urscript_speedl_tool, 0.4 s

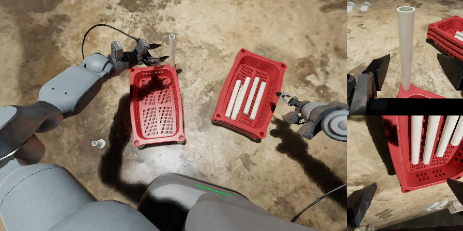R 527 680 242, 8 80 59, -90 -20 40, 100. L -47 613 446, 79 36 50, 54 -1 -84, 69. Camera 903, 0 97 22, 100 0 0

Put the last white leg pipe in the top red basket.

speedl(in_tool([0.000, 0.000, 0.000, 0.00, 0.00, 0.00]), a=5) # right
rq_move(0) # right
speedl(in_tool([0.008, -0.016, 0.001, -0.03, 0.02, 0.03]), a=5) # left
rq_move(78) # left
